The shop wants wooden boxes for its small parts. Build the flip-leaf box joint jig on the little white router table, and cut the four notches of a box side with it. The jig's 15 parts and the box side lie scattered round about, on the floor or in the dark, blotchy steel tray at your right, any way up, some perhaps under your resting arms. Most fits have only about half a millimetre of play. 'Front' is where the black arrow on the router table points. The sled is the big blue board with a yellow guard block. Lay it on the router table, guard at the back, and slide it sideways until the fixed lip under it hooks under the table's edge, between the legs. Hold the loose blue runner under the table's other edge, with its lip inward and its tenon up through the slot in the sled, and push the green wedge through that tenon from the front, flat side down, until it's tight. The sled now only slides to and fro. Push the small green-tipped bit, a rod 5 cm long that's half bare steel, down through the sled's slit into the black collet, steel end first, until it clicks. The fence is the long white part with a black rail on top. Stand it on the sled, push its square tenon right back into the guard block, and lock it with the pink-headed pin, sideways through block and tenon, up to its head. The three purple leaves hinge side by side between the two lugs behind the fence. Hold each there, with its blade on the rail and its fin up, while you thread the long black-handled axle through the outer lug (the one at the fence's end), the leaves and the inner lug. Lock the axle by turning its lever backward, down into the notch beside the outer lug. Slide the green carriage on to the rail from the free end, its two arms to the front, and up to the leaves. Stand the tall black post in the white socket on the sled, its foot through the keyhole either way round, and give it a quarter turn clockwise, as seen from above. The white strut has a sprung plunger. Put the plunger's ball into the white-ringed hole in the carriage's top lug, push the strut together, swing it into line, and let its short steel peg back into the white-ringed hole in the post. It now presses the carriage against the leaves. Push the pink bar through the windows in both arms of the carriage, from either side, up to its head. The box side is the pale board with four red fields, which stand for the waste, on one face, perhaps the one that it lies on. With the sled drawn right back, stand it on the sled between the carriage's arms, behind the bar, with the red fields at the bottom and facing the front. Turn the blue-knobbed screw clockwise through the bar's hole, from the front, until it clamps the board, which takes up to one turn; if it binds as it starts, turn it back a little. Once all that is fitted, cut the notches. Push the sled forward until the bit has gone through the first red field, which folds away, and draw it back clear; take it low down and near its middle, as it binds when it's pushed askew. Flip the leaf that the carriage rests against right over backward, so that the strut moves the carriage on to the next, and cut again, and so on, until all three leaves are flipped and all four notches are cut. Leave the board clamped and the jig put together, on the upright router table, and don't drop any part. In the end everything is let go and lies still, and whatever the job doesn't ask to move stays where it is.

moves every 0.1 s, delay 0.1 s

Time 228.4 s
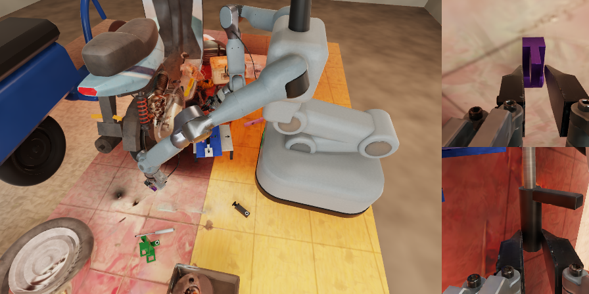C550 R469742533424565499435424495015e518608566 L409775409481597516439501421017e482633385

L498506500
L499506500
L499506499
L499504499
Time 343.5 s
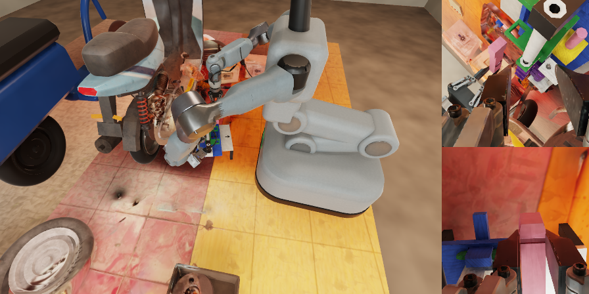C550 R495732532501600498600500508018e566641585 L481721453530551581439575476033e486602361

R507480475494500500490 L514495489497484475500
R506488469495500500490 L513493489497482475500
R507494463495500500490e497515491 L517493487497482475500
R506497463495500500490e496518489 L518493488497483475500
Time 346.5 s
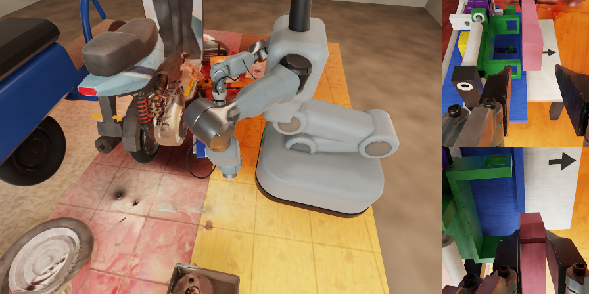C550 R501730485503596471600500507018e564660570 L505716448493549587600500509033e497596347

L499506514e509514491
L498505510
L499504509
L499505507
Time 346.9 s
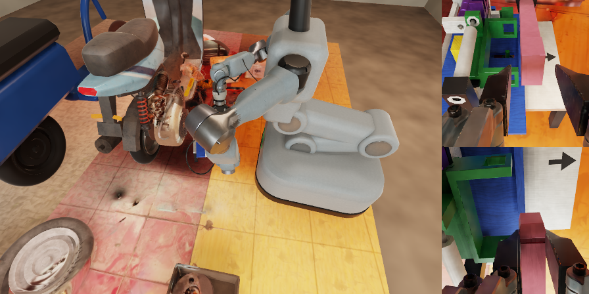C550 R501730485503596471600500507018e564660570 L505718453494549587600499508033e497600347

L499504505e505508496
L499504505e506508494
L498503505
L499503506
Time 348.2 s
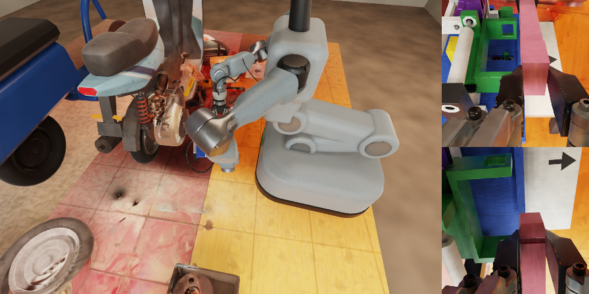C550 R501730485502596471600500507018e564660570 L505720456494550587600499508018e496603348

L500500500500500500483
L500500500500500500483
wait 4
R500500500500500500514
R500500500500500500514
R500500500500500500512
hold
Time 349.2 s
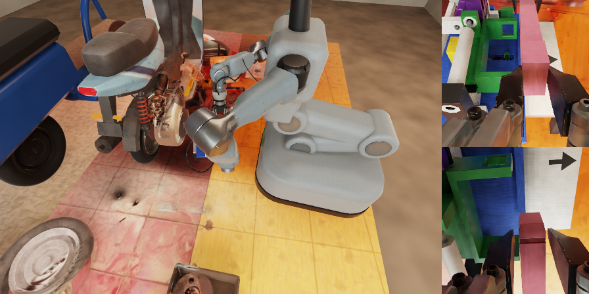C550 R501730485502596471600500507030e564660570 L505720456494550587600499508018e496603348

hold
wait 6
R499487504
R499473508
R497467506500493507500
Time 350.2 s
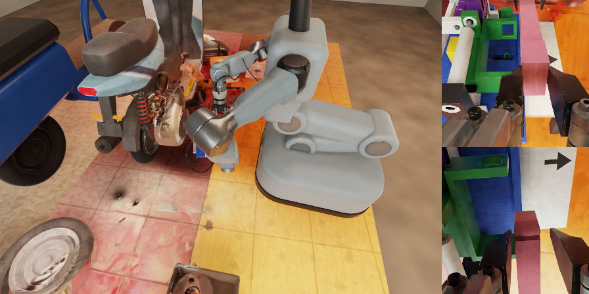C550 R502725486503596471600499508030e564659571 L505720456494550587600499508018e496603348

R499469502500485513500
R506481491500480517500
R511491482500478519500
R519499475499477517500
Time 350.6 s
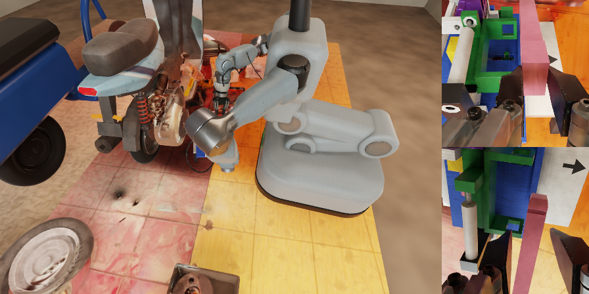C550 R502717484488595471592521533030e567654576 L505720456494550587600499508018e496603348

R519502474499477517500
R516504479500477518500e512488512
R514504483500477518500e512485514
R509502492500486509500
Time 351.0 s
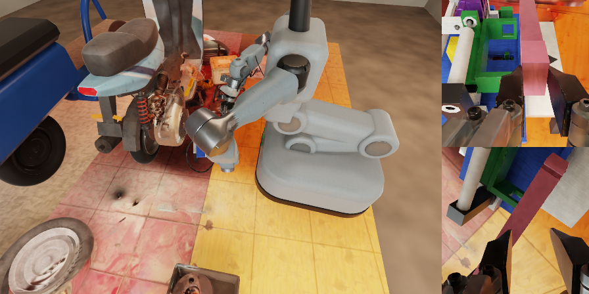C550 R506718476473589465567544560030e572652579 L505720456494550587600499508018e496603348

R507501497500496501500
hold
hold
hold
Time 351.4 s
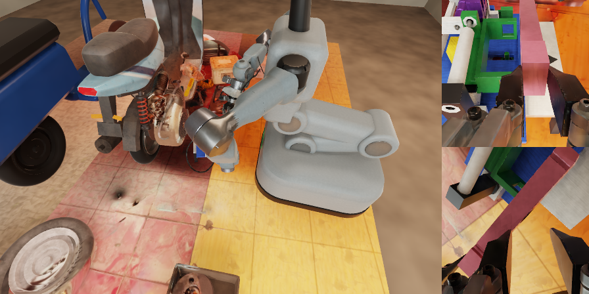C550 R508718475473589464564545562030e574650581 L505720456494550587600499508018e498602346

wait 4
L501496486
L502492472
L491487459499499502490
L479481455499499504490e560479457
L465478454498498507490e577486454
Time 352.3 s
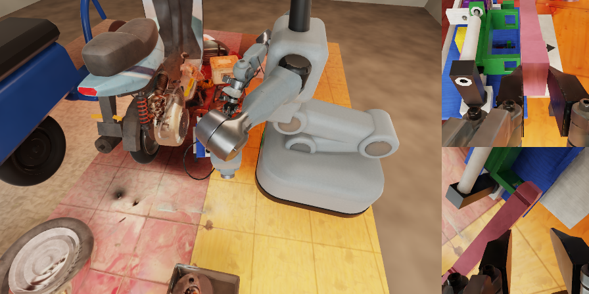C550 R508718475473589464564545562030e574650581 L503714441494550586600500507018e509595338

L456477455497497509490
L455475455497497509490
L458475450497497509490
L465482442495497508490e498459509
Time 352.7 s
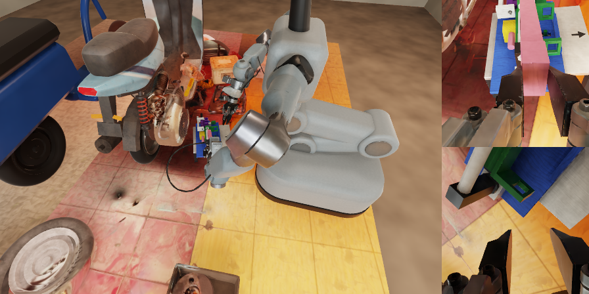C550 R508718475473589464564545562030e574650581 L486704423484552584599513510018e525585330

L475486441495496505490e512473502
L483493438497495504490
L489500436498495503490
L508524451502495500490e554541473
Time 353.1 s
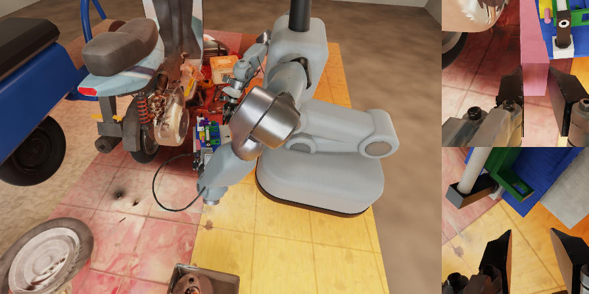C550 R508718475473589464564545562030e574650581 L480701399478554581597518515018e530578329

L517539470507495498490e546556477
L527551502507497494490e522563486
L519541509506500495490e513551492
L514527512507502498490e512540495
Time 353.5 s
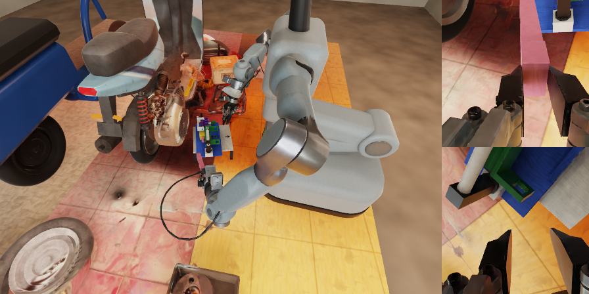C550 R508718475473589464564545562031e574650581 L486713393475551583597513521018e542591323

L510523514504501498490e502530498
L512526517504501498490e506535499
L510521515507503500490e531553498
L513531526510504499490e553583503
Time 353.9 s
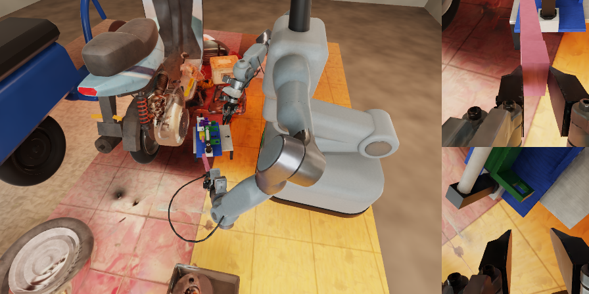C550 R508718475473589464564545562030e574650581 L489718395476549584597511521018e542599323

L519545545514505497490e565615515
L528553571520509496490e579647527
L536563585525508495490e601677541
L540565590528505494490e617691550
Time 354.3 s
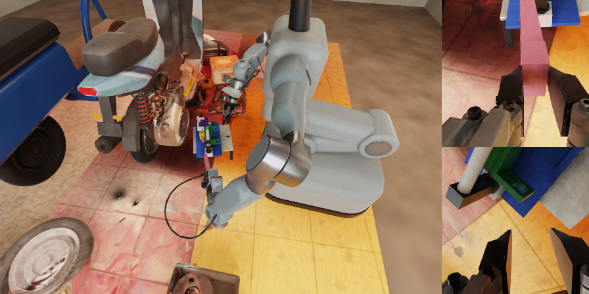C550 R508718475473589464564545562030e574650581 L489723403488549586599510508018e536607325

L543566585529499492490e632695559
L541564561524491491490e646680562
L536560536519486491490e651659565
L527553509512482491490e646629563
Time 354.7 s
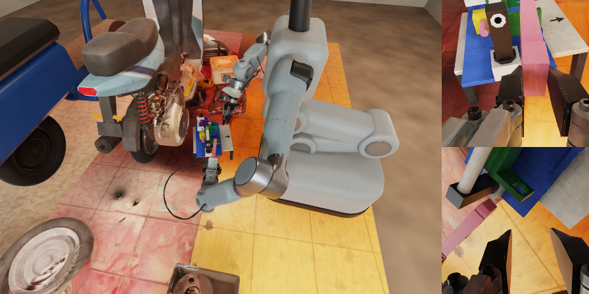C550 R508718475473589464564545562031e574650581 L495732433506531595599508492018e540635333

L520547487507480492490e632598559
L516540469502481492490e606563546
L513531464499484492490e572532530
L507517475498491495490e530507510
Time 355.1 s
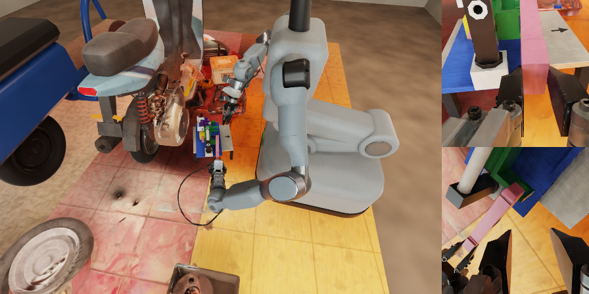C550 R508718475473589464564545562030e574650581 L501743431493525597600500507018e564659345

L497502492
hold
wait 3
L500499500494500500490
L501498501488500499490
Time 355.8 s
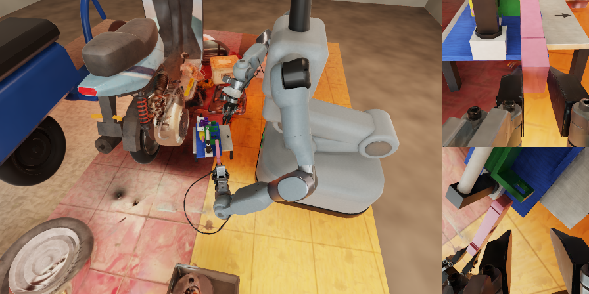C550 R508718475473589464564545562030e574650581 L500745429491529595600500510018e570659345

L503493503486501499490
L504492504486501499490
L503493504493501499490
L503495504
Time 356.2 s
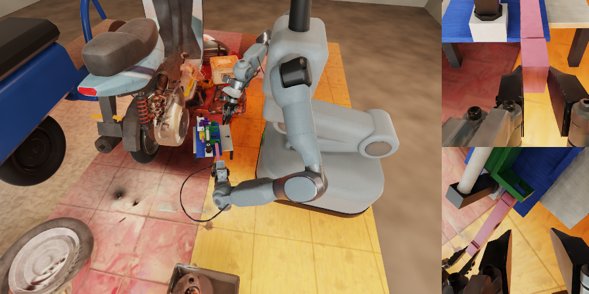C550 R508718475473589464564545562031e574650581 L500743429492546589600500509018e573652340

L502500501
hold
L502501501
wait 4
L500500501499500501490
L500500503
L499499502
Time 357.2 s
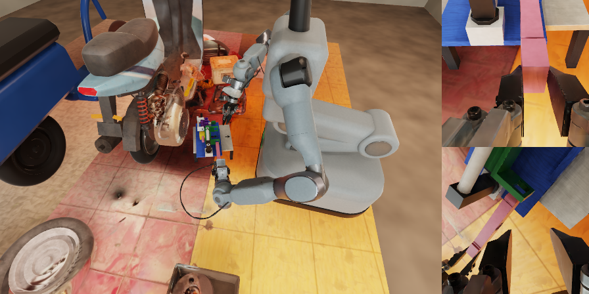C550 R508718475473589464564545562031e574650581 L501743430492546588600500509018e573652339

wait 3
L499500501
L499500502
L499499503
L499499504
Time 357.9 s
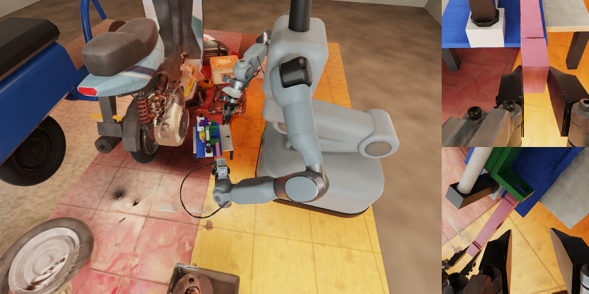C550 R508718475473589464564545562031e574650581 L500743430492546588600500509018e573652340

L499500504
L499500504
L499499504
L500499505
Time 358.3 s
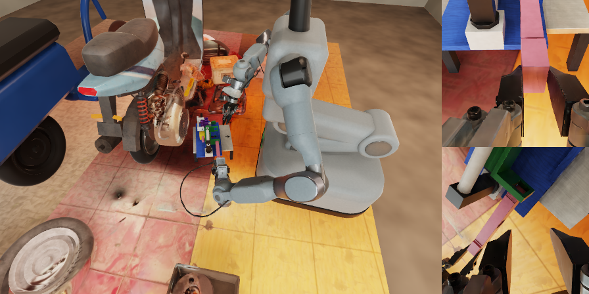C550 R508718475473589464564545562031e574650581 L500743432492546588600500509018e573652340

L500499506
L500499506
L499499506
L499499507
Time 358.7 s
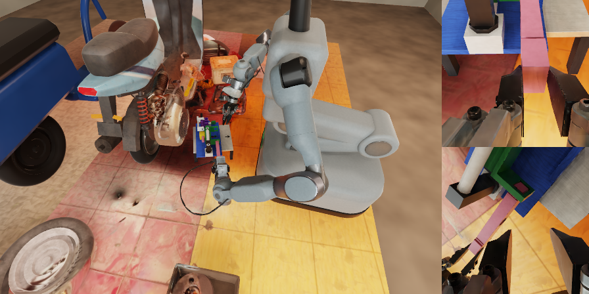C550 R508718475473589464564545562031e574650581 L500743433492546588600500509018e573653340

L499499506
L499500505
L499500504
L500500502
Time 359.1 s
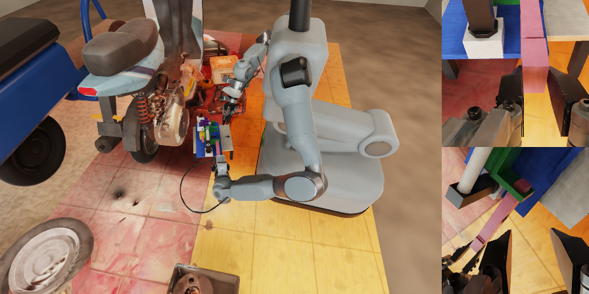C550 R508718475473589464564545562031e574650581 L500743435492546588600500509018e573653341

hold
hold
L499500511
L498500521
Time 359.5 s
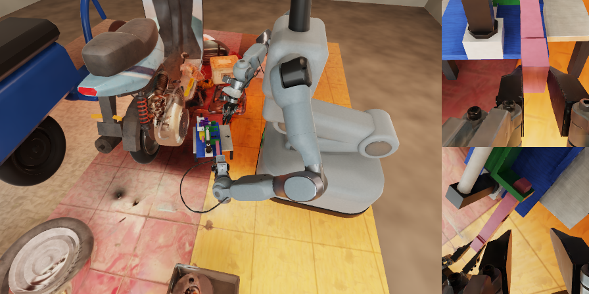C550 R508718475473589464564545562031e574650581 L500743436492547588600500509018e573655342

L497498528
L497498527
L497498525
L497499521500499501490
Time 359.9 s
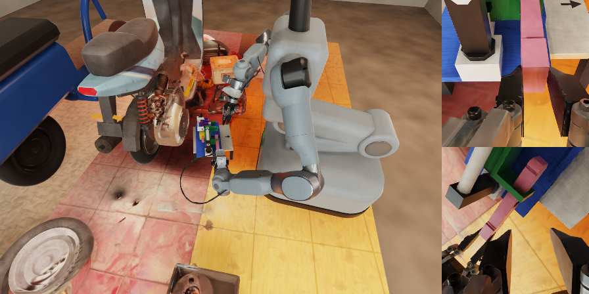C550 R508718475473589464564545562031e574650581 L499743446492547588600500509018e573658345

L498499516
L498498510
L498499508
L498499509
